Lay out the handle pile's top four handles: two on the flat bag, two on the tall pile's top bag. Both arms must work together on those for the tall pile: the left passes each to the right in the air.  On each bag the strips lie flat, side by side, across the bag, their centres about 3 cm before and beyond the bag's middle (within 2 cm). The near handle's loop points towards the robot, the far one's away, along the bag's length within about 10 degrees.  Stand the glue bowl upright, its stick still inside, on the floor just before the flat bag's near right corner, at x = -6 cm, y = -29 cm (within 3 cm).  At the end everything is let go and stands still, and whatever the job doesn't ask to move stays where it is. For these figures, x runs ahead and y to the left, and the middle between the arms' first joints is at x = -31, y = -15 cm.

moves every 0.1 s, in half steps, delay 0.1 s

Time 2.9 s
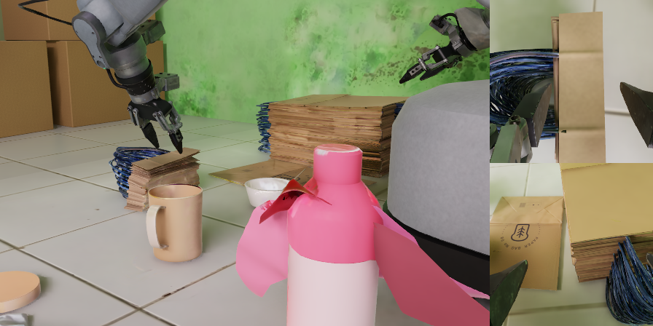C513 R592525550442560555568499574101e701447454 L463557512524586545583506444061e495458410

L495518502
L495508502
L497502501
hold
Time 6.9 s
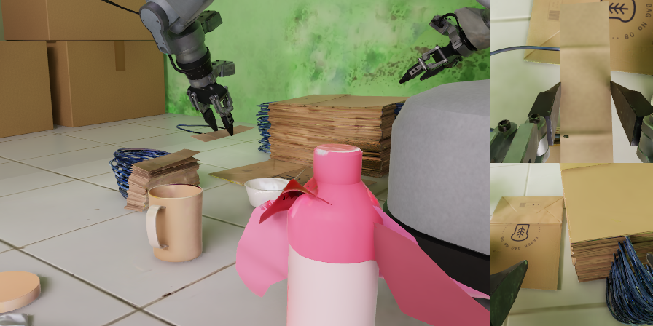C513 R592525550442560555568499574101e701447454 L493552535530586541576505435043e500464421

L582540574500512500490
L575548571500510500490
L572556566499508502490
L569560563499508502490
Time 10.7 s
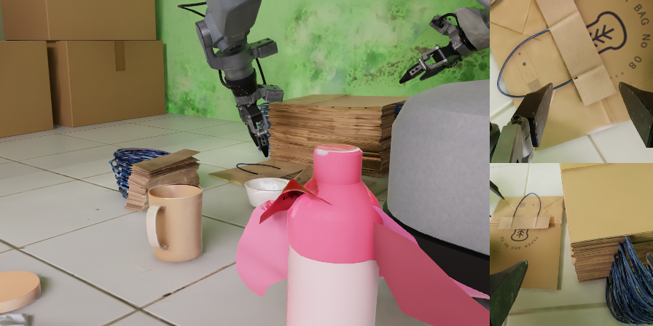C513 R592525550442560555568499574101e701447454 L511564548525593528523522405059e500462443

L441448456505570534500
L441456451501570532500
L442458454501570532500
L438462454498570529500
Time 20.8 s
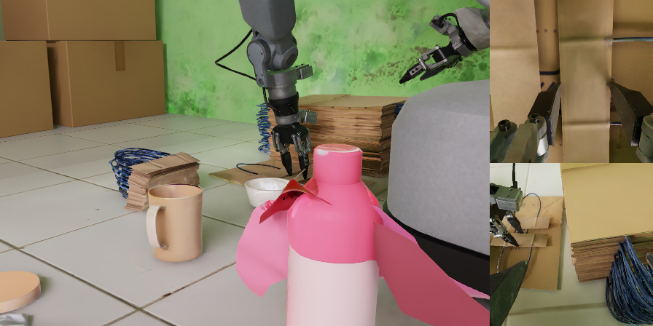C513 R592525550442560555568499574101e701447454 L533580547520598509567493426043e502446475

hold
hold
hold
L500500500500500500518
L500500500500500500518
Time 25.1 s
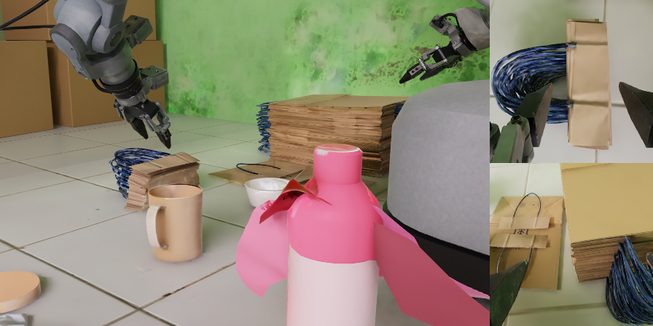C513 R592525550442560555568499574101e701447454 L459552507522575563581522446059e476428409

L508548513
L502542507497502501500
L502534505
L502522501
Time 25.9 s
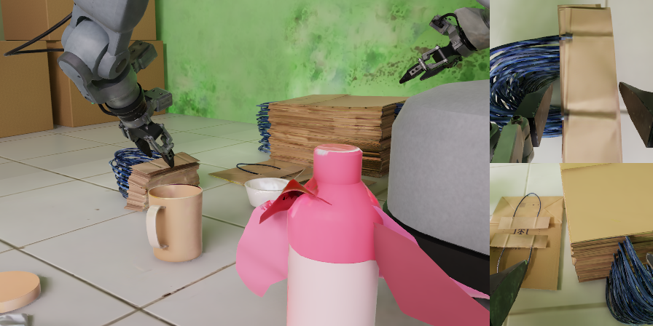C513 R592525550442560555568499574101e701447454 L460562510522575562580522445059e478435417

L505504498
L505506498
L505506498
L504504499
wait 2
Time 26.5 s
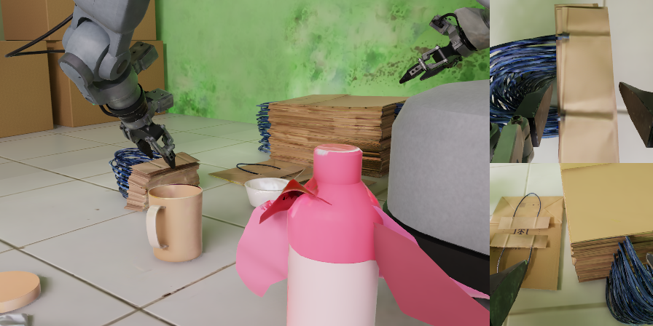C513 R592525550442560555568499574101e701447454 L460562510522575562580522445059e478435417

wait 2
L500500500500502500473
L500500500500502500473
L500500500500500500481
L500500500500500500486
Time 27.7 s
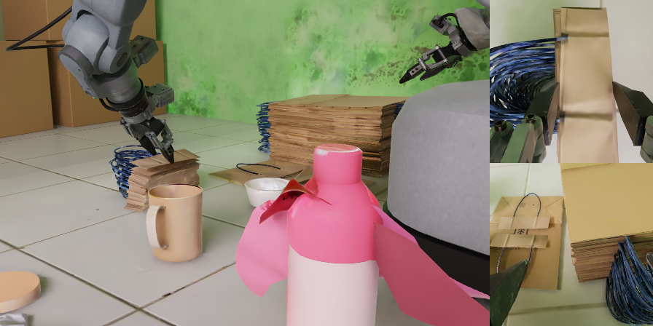C513 R592525550442560555568499574101e701447454 L461559509523576561580521444047e477432415

L500462511
L500480511
L500492506
L494492504
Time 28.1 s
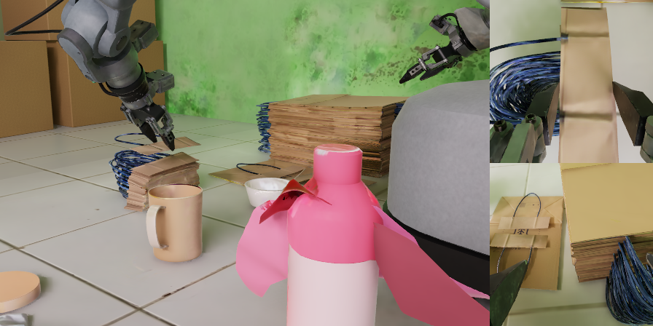C513 R592525550442560555568499574101e701447454 L462553509523575561580521444047e476428412

L492494504
L492494506
L494494504
L497496503
hold
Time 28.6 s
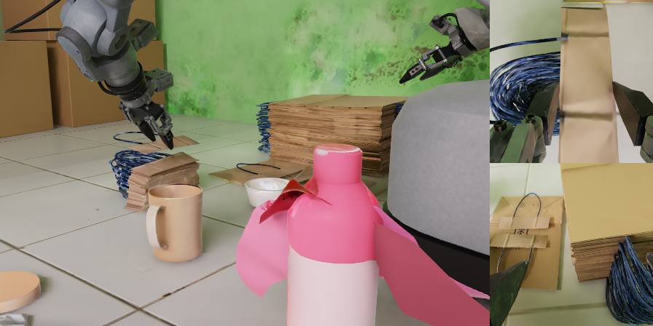C513 R592525550442560555568499574101e701447454 L461553510523575562580521444047e475428412

hold
hold
R490498503502494494465 L508496507
R481494506501488490465 L517492512
R453484513504472482474 L537484526499504502490
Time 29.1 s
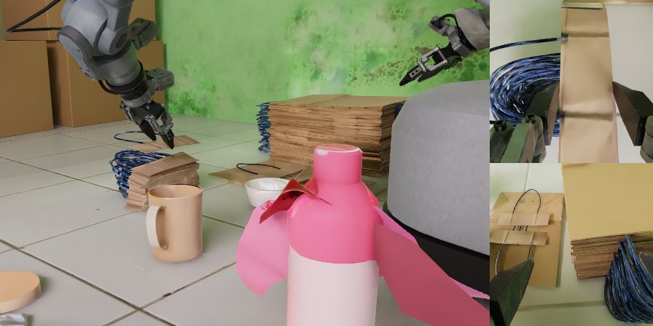C513 R592526550442562553566496575083e702449458 L462552510523575562580521444047e475428411

R434480519507458473492 L553478536499506504490
R418472528512450472500 L577466551499506504490
R412472528512444472500 L594464557497508503490
R412478528510440472500e500436863 L604458565497510501490
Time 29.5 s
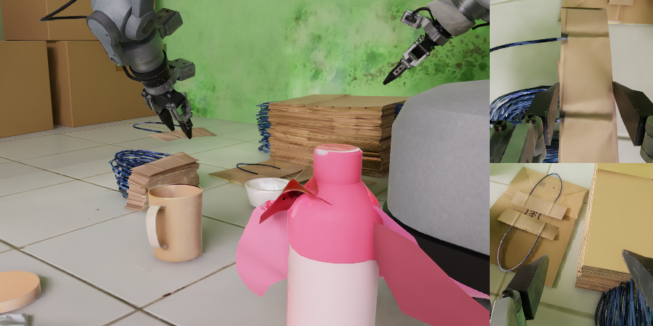C513 R579523553441572538537483591067e702455484 L472548518522578559578523442047e475425411

R413482531511440474500e465364910 L606458567499510504490e500506513
R433502538515432465500e420348845 L606458567499510504490e502512518
R441508553517428464500e387374753 L610458567497508501490
R435508564518424468500e379410680 L609462562497508503490
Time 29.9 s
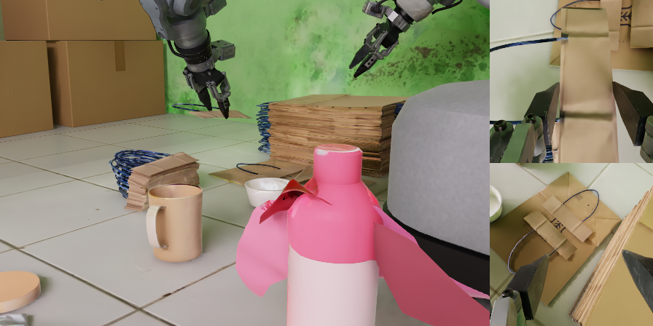C513 R560520553439578517497476597067e694445537 L491540530522580556574523437047e474426415

R425504569516422472500e372440633 L603454568499510504490
R423502566515432482500e381466591 L600456565499510504490
R428504549510446491500 L596458564499508504490e507522553
R458512528505464493500 L583464553499508502490e509520548
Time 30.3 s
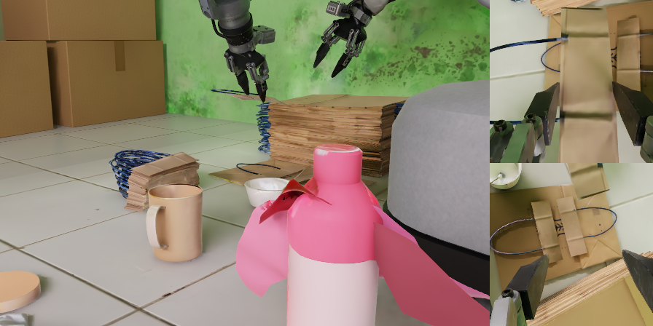C513 R545520561448585495446472579067e673434562 L510532543522582552569524432047e474427425

R470506523504478495500 L574472541499506502490
R489506513501490496500 L548486521
R495502507 L535484521500504500490
R503502503 L513494511
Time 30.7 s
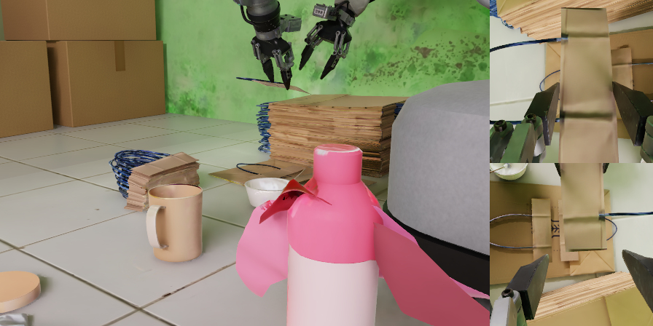C513 R539521564452587489434472570067e663433566 L522527550522583551566525430047e475430433

L507498505
hold
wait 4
R494508498
R490516499
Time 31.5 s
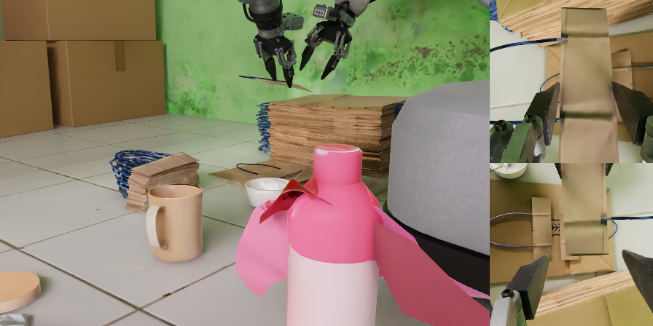C513 R539522564452587489434473570067e663434566 L523526551523583550566525429047e476430434

R479530495500502500500
R474542495
R479538493
R486528497
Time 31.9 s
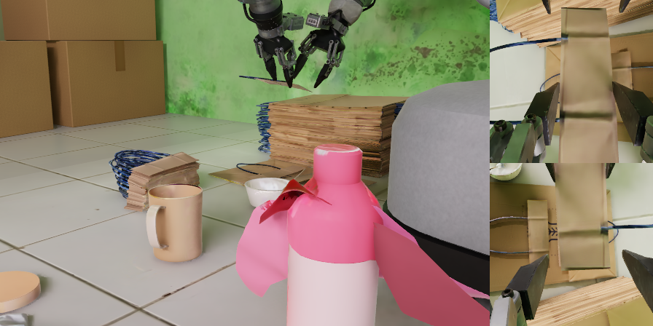C513 R535527564452587489435473571067e659436566 L523526551523583550566525429047e476430435

R494514500
R499508497
hold
hold
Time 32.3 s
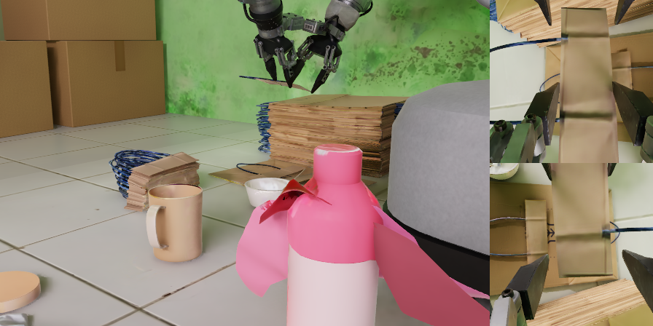C513 R534529564452587489435473571067e657438566 L523526551523583550566525429047e476430435

hold
R501502498500500500465
R499502497500500500465
R498500499500500500476
R498500499500500500486
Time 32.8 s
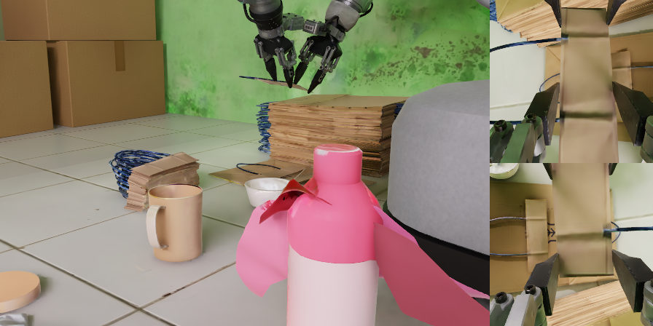C513 R534530563452587489435473571047e657438566 L523526551523583550566525429047e476430435

R500500500500500500486
R500500500500500500486
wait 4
L500500500500500500514
L500500500500500500514
L500500500500500500511
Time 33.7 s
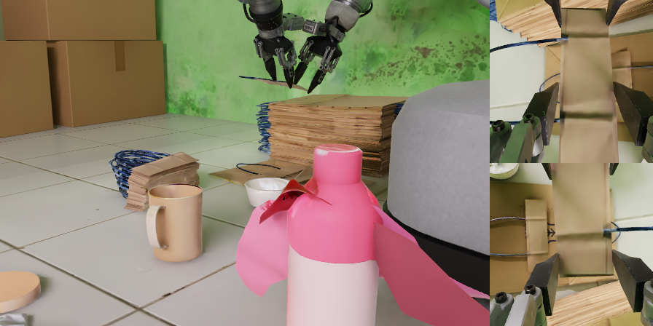C513 R534530563452587489435473571047e657438566 L523526551523583550566525429052e476430435

hold
hold
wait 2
L496492494
L493482489
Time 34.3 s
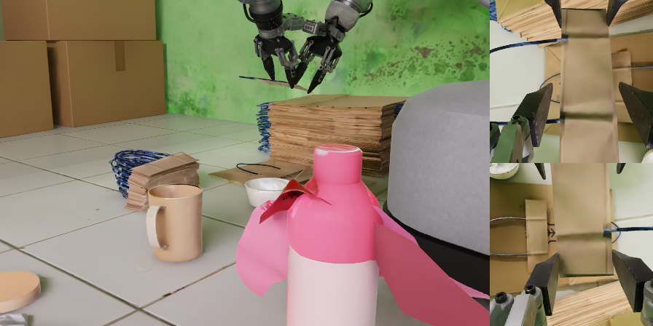C513 R534530563452587489435473571047e657438566 L523526551523583550566525429059e475430434

R507498511 L473474474500498500500
R512496519 L460472464503496499500
R528494546501498496490 L438488453503494497500
R538488567500496494490 L428504447502494494500
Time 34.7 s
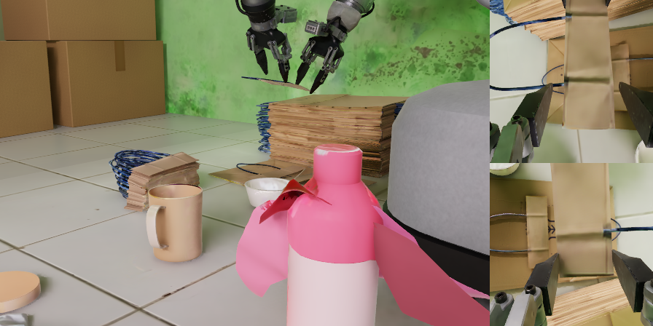C513 R536530565453587489434473570047e658437566 L518522545523583552567525430059e474427426

R550488592503496491490 L414524442502490494500
R559492602503496491490 L411540439502490494500
R562496607503496491490 L410548436501490496500
R564500608502496488490 L410552436499490496500
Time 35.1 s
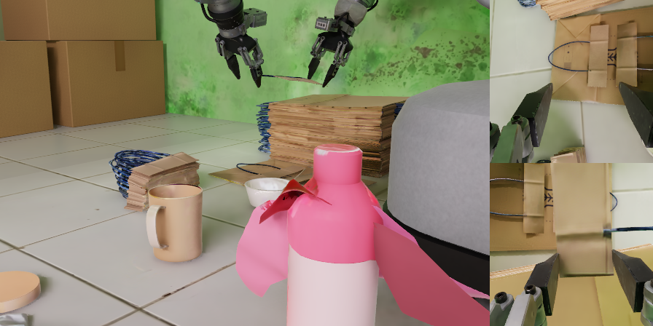C513 R546528582458590487430477567047e660432568 L502525535524579556572524435059e473423414

R562504607502494488490 L412554437499490496500
R561506609503494491490e486498504 L410556436501490496500
R563514603503496491490e482504502 L411558434501490496500e513516469
R559518597501498490490 L411562434499488496500e513522475
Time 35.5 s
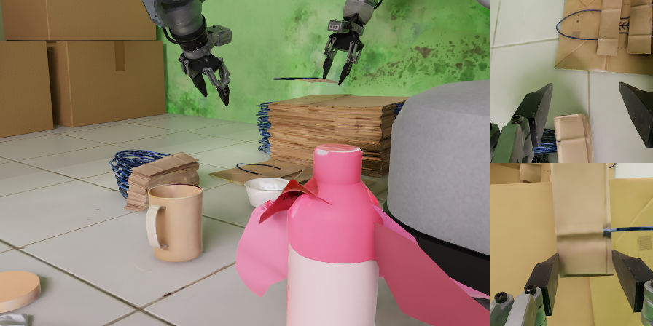C513 R559529602466593487424482562047e658429570 L485534525523577560576524440059e475423407

R548526581503498492490 L411562439501488496500
R535532568502498494490 L411562439501490496500
R525538538 L421560442499492496500
R513534524 L429554449499492496500
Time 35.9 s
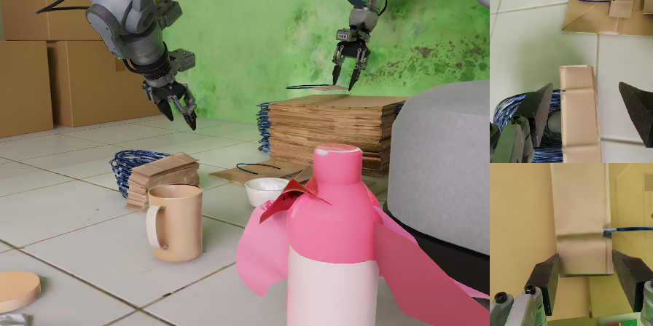C513 R568535616471595486421485560047e652430570 L469545514522574563580522445059e477427405

R507522511 L449540463501494498500
R506516502 L465530473
R502506501 L486516486
L494506492
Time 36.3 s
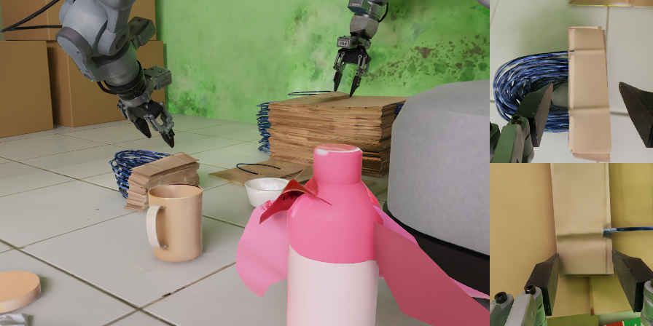C513 R569539618471595487422485560047e649432570 L460552509521574564582522448059e478431406

L499502496
L501504496
L501504496
L501502496
L501502496
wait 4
R500500500501500498520 L501516504500498500500
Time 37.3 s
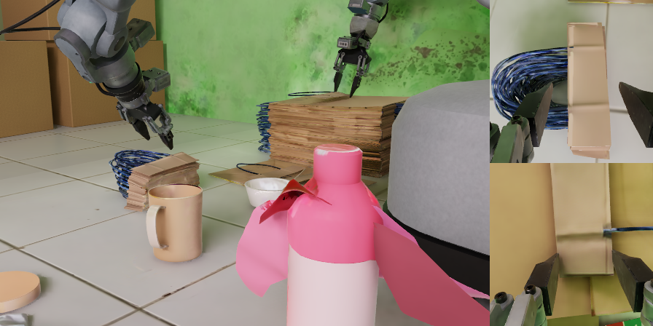C513 R569539618472595487422485560047e649432570 L460552508521574564582522448059e478432407

R500500500501500498520 L502530511
R498500499500500500516 L507542515
R500498500500500500505 L505546517
R500476500 L500540511
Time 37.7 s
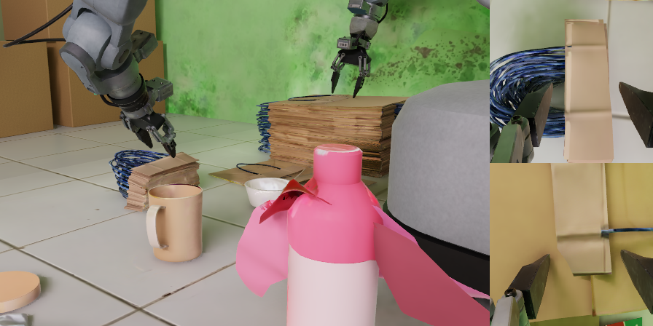C513 R569539618472595487422485560065e649432570 L461558511521573564583522448059e479435411

R500454500 L500532506
R494434504 L497520503
R493428502 L499514502
R493454502 L499506502
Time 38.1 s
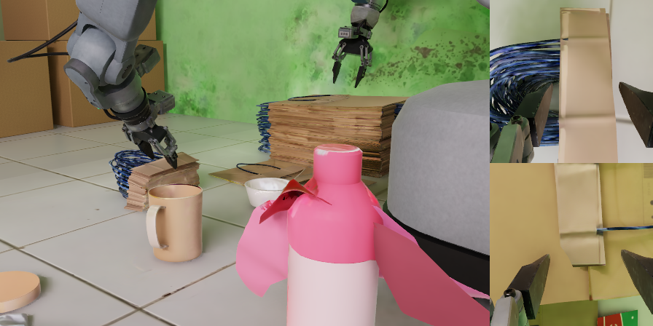C513 R570530618473595487421486560065e652429571 L461563512521574564583522448059e480440415

R493484502 L500504500
hold
hold
L504502499
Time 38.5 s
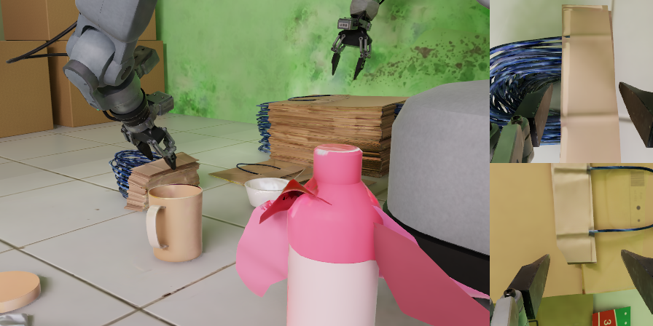C513 R569527618472595487421485560065e654427571 L460564512521574564583522449059e480440415

L504502499
hold
hold
hold
L502500501500500500473
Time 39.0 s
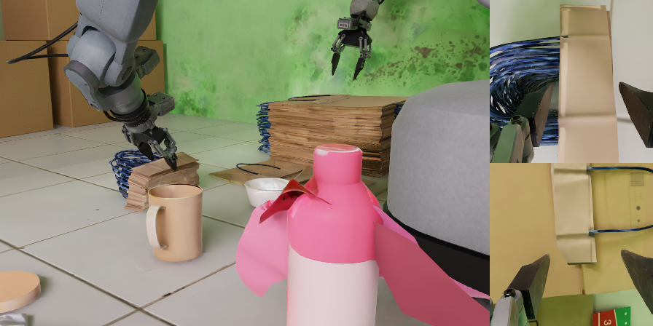C513 R569527618472595487421485560065e654427571 L460564512521574564583522448059e480440415

L500500500500500500473
L500500500498500499481
L500500500498500499486
L499498502500500500486
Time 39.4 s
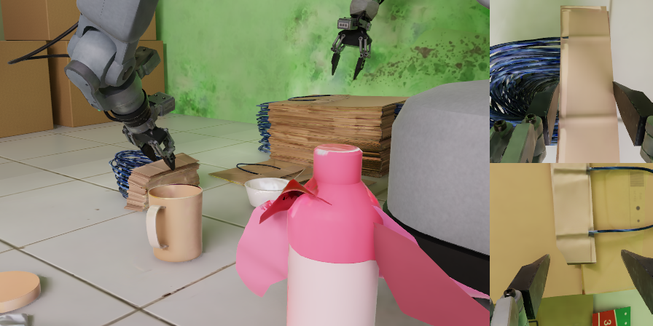C513 R569527618472595487422485560065e654427571 L461564512521574564583521448047e480440415

L499498502500500500486
L499478502
L499458502
L494444504
L497444508
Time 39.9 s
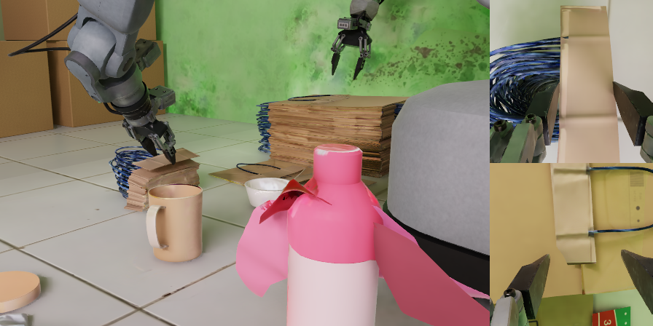C513 R569527618472595487422485560065e654427571 L461560511521575563583520448047e479437412

L499464508
L497482508
L497494503
L493494502
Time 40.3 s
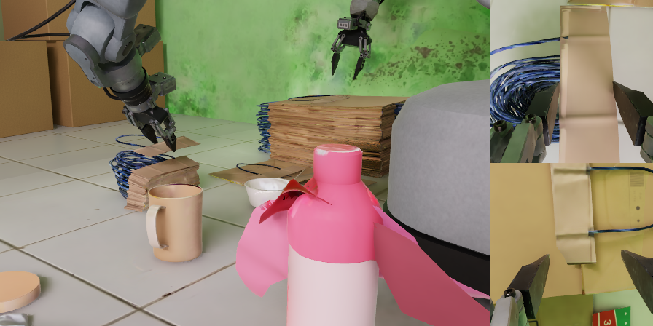C513 R569527618472595487422485560065e654427571 L462555512521574564583521448047e478433410

L493494502
L493494502
L495496502
hold
hold
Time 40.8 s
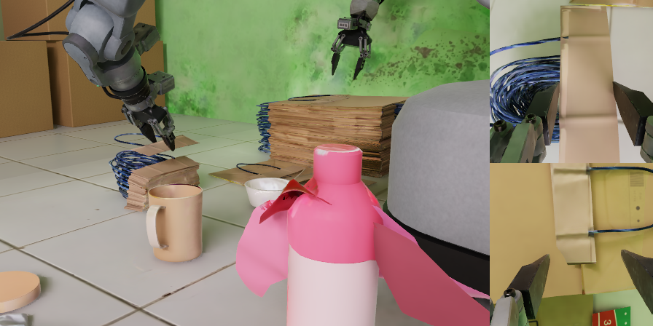C513 R569527618472595487422485560065e654427571 L461554512521574564583521448047e478433410

hold
R498498493504492501500 L509496505
R494496487507482505500 L516492510499502502490
R487494472513462507500 L538482524499504504490
R482494462518446509500 L554476534496504505490
R473488450524434511500 L581468548496508505490
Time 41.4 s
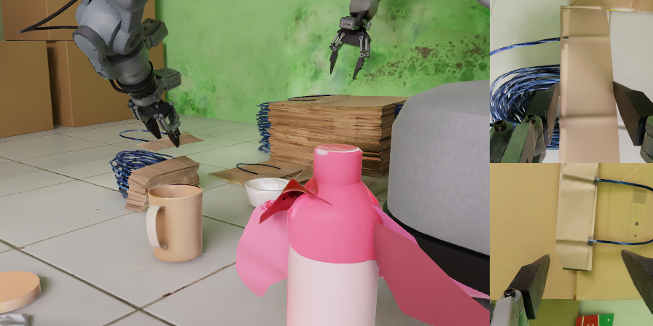C513 R567526615471595488412479543065e656426571 L465552515519576562582522447047e477432409

R470484447526426511500 L594460557496512505490
R468486440525424513500 L603456562496512505490
R468488440525426513500 L602456564496512505490
R473490439526426511500 L611456565496512505490e502514524
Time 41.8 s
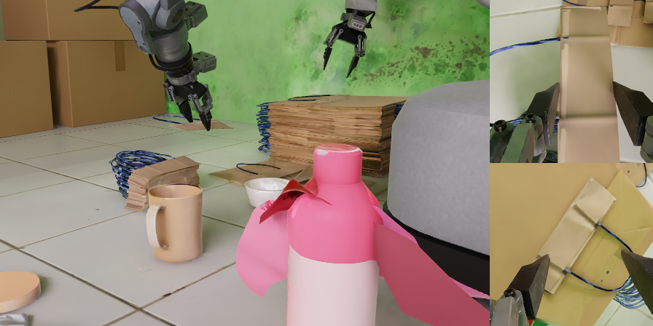C513 R561523605468594491406467488065e659423571 L481545525519580557578523442047e476429411

R469488438528424510500 L605456563495512507490e504518531
R469490438528424510500 L609456562497512503490
R469492438526426509500 L608458560494512504490
R480494444530426506500 L599454563495512507490
